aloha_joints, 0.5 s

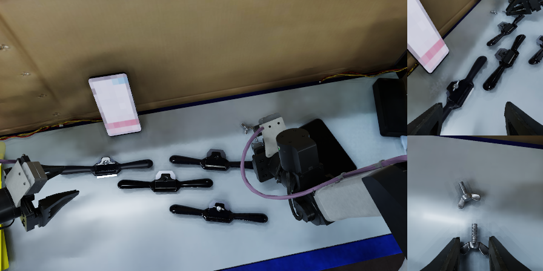R joints 14 110 31 39 2 1, 388 -137 13, 75 16 -65, 20 -98 0, 24. L joints 32 118 74 -63 63 109, 349 273 111, 36 -83 -44, -91 -40 1, 53. Camera 112 50 739, 41 -8 -91, -19 -98 0
[0.565, 2.068, 1.290, -1.094, 1.095, 1.895, 0.59, 0.244, 1.924, 0.535, 0.684, 0.030, 0.026, 0.27]

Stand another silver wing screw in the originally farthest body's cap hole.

[0.565, 2.068, 1.290, -1.094, 1.095, 1.895, 0.58, 0.266, 1.704, 0.594, 0.378, 0.054, 0.067, 0.21]
